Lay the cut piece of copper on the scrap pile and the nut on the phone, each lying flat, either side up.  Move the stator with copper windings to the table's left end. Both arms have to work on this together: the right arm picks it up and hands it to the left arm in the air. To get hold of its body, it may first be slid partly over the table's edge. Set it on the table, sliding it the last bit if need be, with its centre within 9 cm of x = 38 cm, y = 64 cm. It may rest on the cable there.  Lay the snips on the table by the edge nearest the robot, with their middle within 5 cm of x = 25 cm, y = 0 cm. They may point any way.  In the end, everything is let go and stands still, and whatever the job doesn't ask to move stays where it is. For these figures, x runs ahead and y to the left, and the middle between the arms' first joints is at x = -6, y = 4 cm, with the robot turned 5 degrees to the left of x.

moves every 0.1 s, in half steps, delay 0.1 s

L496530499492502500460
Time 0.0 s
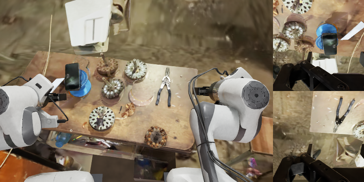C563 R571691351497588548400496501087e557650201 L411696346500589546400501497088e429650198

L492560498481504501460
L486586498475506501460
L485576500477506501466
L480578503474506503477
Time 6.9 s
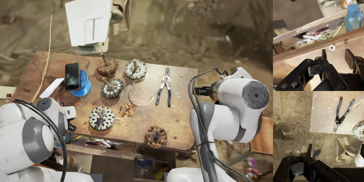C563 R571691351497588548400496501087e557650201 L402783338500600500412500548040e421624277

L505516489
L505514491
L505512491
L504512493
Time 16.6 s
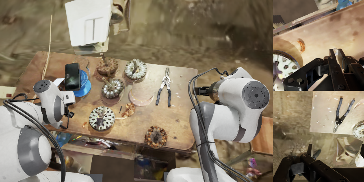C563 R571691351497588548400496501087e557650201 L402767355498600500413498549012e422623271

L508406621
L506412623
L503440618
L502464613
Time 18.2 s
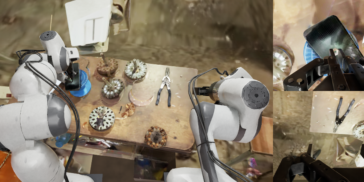C563 R571691351497588548400496501087e557650201 L404752403498600500412498547012e427632299

L492518512502504494490
L491516510502504494490
L491516510504504495490
L491516510504504495490
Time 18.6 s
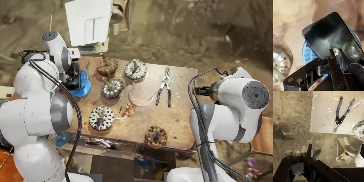C563 R571691351497588548400496501087e557650201 L404756404498600499412499547012e427634302

L489516509506504495490
L488510511506504495490
L488504513507504496490
L488500513507504496490
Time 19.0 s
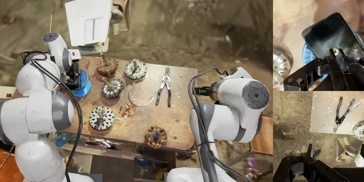C563 R571691351497588548400496501087e557650201 L404758404499600498412500547012e427635303

L488500513507504496490
L488500513507504496490
L488500513507504496490
L488500513507504496490
L489500509505504497490
L494500505
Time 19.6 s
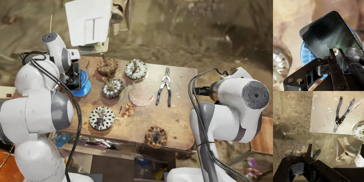C563 R571691351497588548400496501087e557650201 L404758405500600500412500548012e427635303

hold
hold
hold
hold
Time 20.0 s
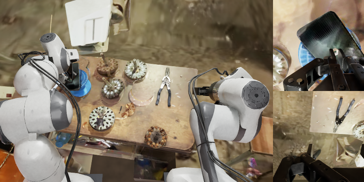C563 R571691351497588548400496501087e557650201 L403758406500600500412500548012e426635304

hold
hold
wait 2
R495518496495488496500 L498500499500500500519
R490534491489478495500 L498500499500500500519
